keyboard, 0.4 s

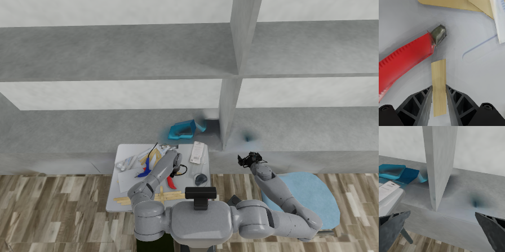R 326 1305 627, -19 55 81, 97 -1 24, 82. L -126 1470 571, -1 100 0, 31 0 95, 17. Camera 1510, -2 84 55, 100 3 0

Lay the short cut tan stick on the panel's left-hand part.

L> w1 x6
